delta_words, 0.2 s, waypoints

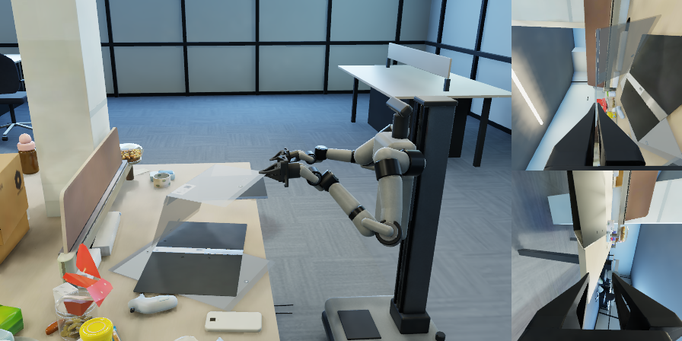R 84 764 2199, -96 25 -15, -25 -97 -4, 36. L 22 585 1575, -99 4 -12, 4 100 3, 2. Base. Camera 834, 0 34 94, 100 0 0

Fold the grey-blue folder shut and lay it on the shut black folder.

R right 0 close 1 L up 7 away 22 tipaway 1 cw 8 close 2 B500500501
